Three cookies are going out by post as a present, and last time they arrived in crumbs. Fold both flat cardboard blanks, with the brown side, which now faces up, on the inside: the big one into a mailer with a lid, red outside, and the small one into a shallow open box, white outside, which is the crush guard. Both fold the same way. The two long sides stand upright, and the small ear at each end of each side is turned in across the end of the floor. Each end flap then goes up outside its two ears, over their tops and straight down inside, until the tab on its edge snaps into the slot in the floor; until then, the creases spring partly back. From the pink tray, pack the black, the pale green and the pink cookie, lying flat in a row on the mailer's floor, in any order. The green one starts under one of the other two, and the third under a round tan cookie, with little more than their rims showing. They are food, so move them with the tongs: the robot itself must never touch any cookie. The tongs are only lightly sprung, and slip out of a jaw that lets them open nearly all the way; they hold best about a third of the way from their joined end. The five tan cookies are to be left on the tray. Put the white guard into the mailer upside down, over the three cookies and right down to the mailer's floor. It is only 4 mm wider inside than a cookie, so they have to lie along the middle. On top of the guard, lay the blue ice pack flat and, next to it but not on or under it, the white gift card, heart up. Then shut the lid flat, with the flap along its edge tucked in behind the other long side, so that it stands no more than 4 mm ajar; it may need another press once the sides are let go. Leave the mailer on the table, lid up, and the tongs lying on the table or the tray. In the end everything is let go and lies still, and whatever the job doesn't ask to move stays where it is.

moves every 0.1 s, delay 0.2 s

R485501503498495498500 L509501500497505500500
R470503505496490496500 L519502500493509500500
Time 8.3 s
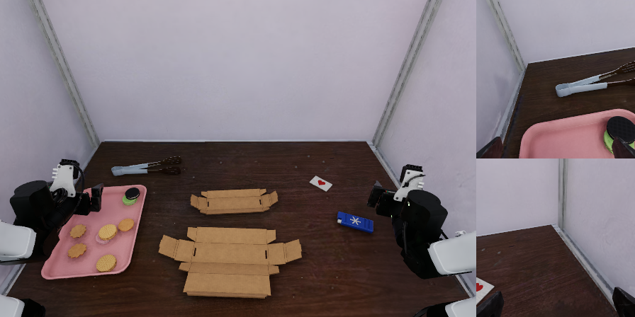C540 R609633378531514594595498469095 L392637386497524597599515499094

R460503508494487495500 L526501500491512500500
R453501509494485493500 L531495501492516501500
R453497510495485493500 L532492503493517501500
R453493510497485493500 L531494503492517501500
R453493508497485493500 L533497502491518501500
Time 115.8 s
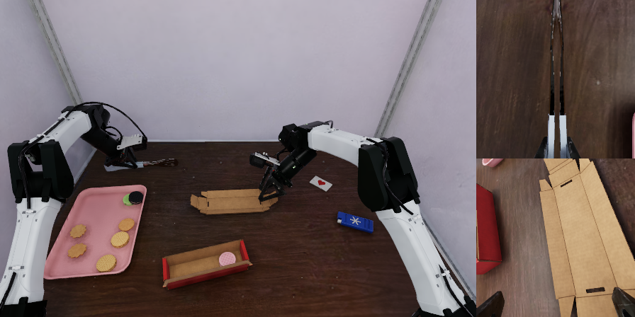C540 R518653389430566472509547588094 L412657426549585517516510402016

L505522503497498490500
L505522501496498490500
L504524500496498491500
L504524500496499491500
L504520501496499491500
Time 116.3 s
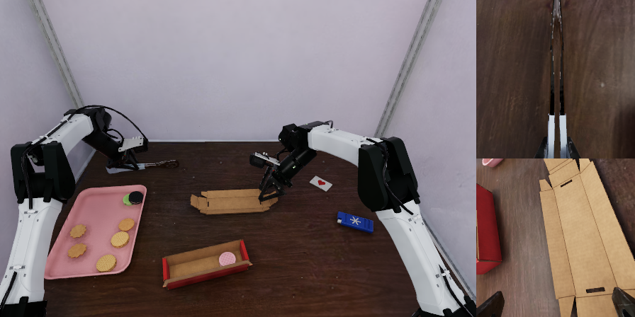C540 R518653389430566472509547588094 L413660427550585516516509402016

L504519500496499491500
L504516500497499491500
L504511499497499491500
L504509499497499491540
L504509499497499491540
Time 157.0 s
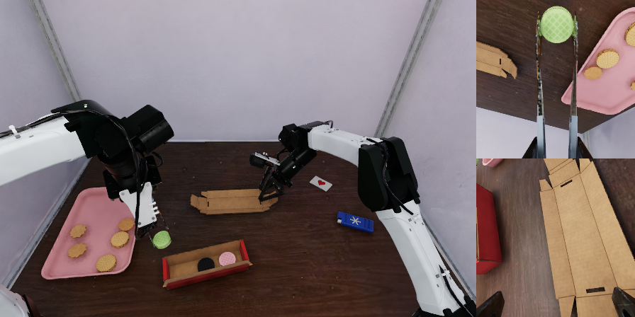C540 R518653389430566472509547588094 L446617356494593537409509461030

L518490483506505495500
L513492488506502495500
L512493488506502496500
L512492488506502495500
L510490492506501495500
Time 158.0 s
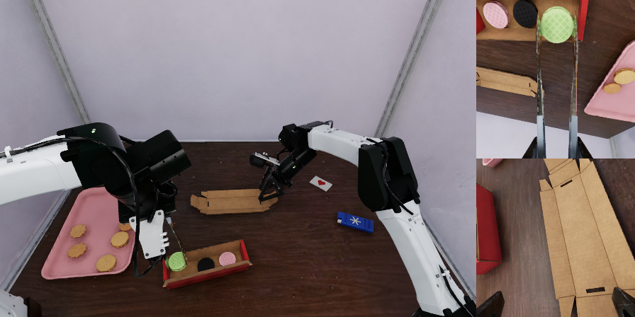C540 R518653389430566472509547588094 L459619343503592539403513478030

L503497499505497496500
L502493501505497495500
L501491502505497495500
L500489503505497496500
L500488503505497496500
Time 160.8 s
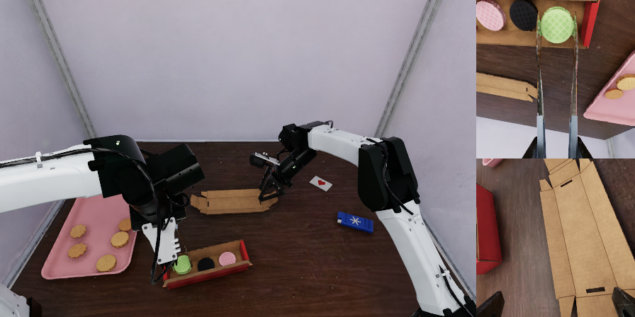C540 R518653389430566472509547588094 L461625344498592540404509475030

L504510501497501504500
L503511502497501504500
L503511502497501504500
L502510501497501504500
L502508500497501503500
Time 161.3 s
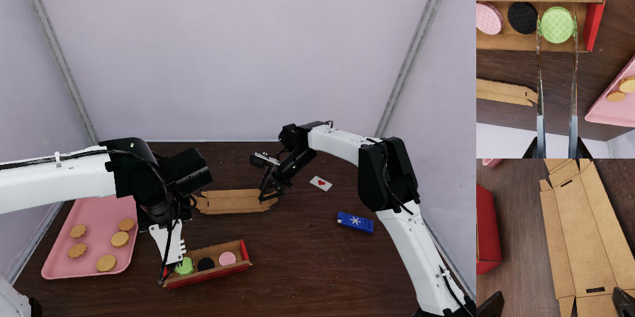C540 R518653389430566472509547588094 L463628345496592538403506475030

L501505499498501503500
L499503498
L499502498
L498502499
L498503499
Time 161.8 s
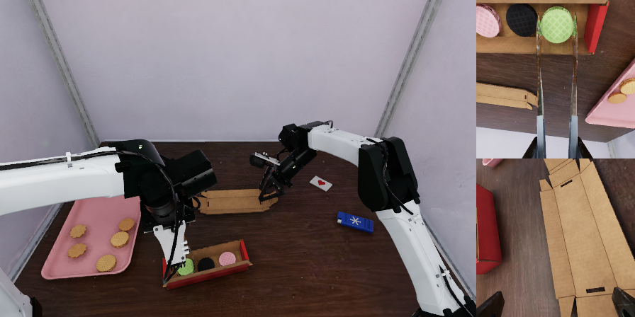C540 R518653389430566472509547588094 L464629345494593538403504475030

L498503498
L498503498
L498502498
L498501498
L499500499
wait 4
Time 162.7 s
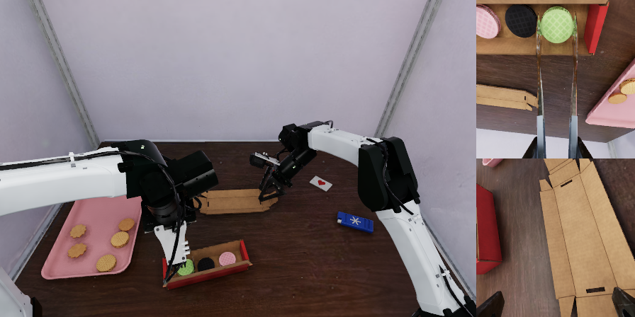C540 R518653389430566472509547588094 L464630345494593537403504475030

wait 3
L500502499
L499504498499500501500
L500507499
L501510500498500503500
L501509500498500502500
L501507500
L500502500499500500504
hold
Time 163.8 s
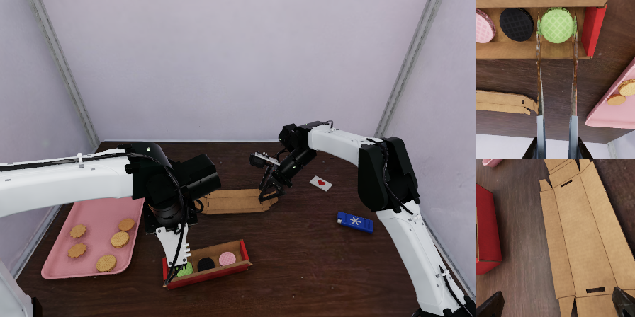C540 R518653389430566472509547588094 L464632345491593536403500475030

hold
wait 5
L498492498502500497500
L495485496503500495500
L490473494506500491500
L486464492507499488500
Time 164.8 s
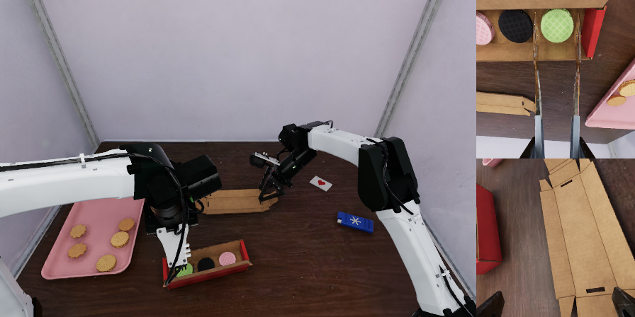C540 R518653389430566472509547588094 L464632345491593535403500475034

L483465491507499488500
L484471491506499490500
L487488493503499496476
L491500495501500499476
L494507497499499501483
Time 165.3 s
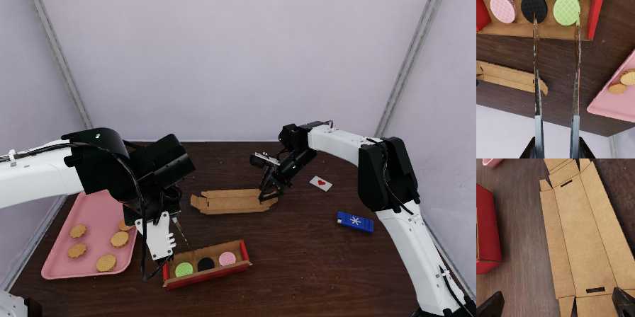C540 R518653389430566472509547588094 L460617343506590544405518476026

L495508497499499502494
L497505498500499501495
L497505498500499501495
L497504499500499501505
L497502500
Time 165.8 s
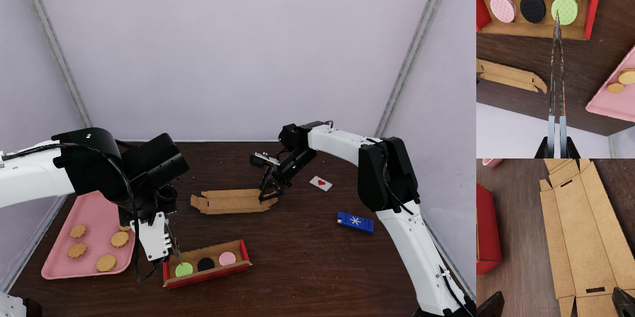C540 R518653389430566472509547588094 L459618342505590544404517476015

hold
hold
hold
hold
hold
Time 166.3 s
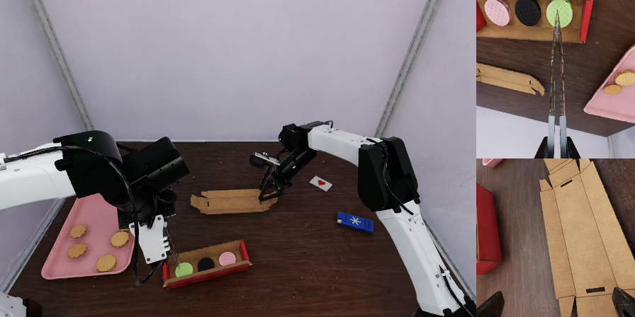C540 R518653389430566472509547588094 L459619342504590543404516476015

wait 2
L494503513497495495500
L487507526494491491500
L487507527493491491500
L487508531492491488500
L492508530490493486500
L495509525491496487500
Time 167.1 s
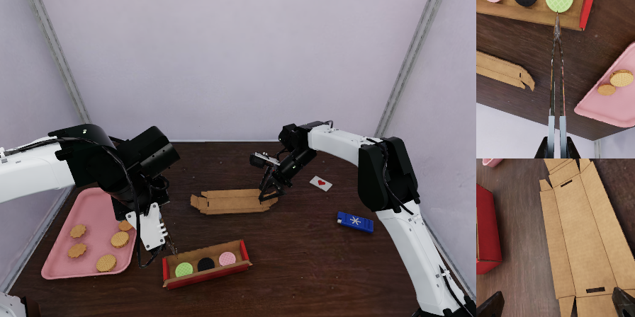C540 R518653389430566472509547588094 L453620349504591541409520464015

L493510530490494487500
L495513531489495486500
L498514527490496488500
L496511532490495486500
L498506534491495484500
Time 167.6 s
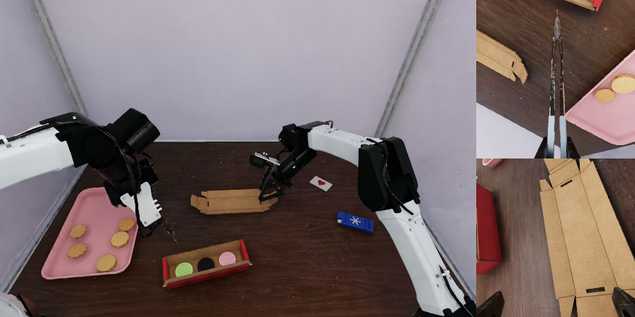C540 R518653389430566472509547588094 L446624359510594532418527449015

L500503531493496485500
L498503537493494484500
L498503537493494483500
L500501533494496484500
L496503536493494483500
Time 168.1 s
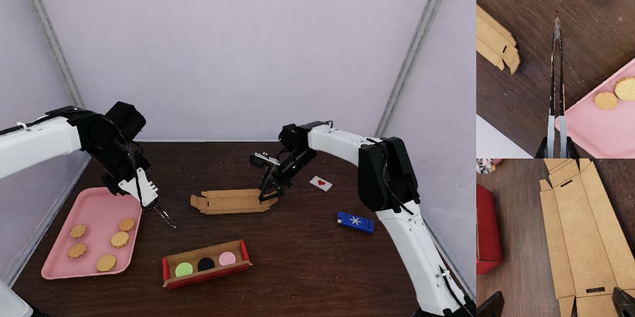C540 R518653389430566472509547588094 L440628370517596524429529435015

L495503535492494482500
L498500531494495484500
L494503533492493483500
L494504532491492483500
L497502528492494484500
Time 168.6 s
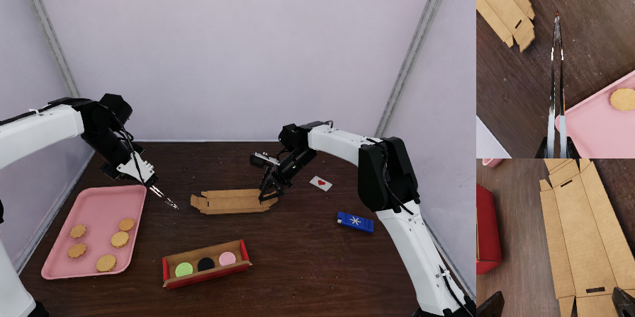C540 R518653389430566472509547588094 L435631383527594520443532424015

L493505530490492483500
L491506529488490482500
L495502525490492483500
L491504528489490482500
L491505527488489481500
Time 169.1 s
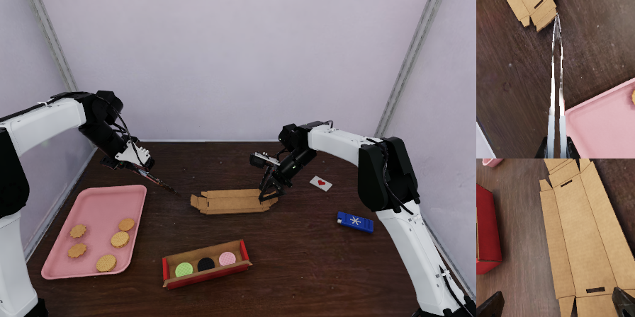C540 R518653389430566472509547588094 L429634396537592516456533416015

L495501524490491482500
L492504527489489481500
L490505526487488480500
L494502522489490481500
L491505524490489481500
